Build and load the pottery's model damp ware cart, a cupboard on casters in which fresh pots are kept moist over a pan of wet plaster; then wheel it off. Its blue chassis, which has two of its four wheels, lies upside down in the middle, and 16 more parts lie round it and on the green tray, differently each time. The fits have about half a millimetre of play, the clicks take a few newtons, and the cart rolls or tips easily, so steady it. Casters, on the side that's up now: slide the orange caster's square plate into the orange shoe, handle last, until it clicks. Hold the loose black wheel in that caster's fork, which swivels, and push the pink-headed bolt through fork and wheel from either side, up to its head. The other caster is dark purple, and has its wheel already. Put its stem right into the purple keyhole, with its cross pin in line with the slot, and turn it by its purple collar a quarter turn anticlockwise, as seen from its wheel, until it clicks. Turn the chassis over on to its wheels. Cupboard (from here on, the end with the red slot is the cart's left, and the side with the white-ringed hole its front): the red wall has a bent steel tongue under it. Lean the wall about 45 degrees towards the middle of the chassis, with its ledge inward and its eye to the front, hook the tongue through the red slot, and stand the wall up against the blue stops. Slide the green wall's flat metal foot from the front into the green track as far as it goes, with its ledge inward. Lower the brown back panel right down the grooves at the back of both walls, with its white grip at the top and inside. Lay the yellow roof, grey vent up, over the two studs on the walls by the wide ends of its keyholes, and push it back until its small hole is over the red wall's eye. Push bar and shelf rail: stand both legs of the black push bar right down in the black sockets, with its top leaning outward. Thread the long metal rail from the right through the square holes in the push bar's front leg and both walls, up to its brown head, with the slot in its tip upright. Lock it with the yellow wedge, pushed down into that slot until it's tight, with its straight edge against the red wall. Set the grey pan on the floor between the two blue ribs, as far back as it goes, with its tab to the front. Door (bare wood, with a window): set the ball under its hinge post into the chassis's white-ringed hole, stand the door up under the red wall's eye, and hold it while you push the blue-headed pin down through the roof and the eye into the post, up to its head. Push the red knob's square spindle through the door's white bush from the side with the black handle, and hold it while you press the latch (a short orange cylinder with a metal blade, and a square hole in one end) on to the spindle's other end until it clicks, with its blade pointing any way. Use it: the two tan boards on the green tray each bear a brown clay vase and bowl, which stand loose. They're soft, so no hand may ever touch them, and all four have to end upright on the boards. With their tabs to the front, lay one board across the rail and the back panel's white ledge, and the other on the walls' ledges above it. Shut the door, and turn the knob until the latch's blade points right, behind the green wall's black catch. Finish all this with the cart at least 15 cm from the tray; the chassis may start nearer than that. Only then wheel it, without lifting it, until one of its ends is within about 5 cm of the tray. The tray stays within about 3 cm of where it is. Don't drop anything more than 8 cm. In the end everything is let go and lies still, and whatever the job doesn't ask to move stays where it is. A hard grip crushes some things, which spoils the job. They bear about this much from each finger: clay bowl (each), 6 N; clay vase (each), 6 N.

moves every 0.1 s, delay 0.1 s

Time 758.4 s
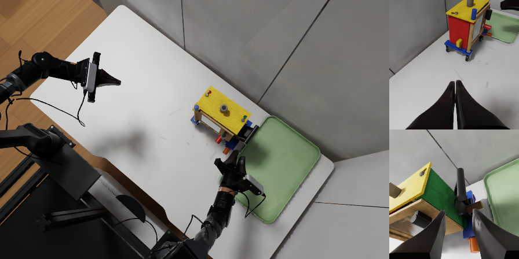C578 R537752282535535587568555451033 L436729338585553497495501400002

R483495489491493489500
R484496491491494490500
R485496493491494490500
R486496494491494490500
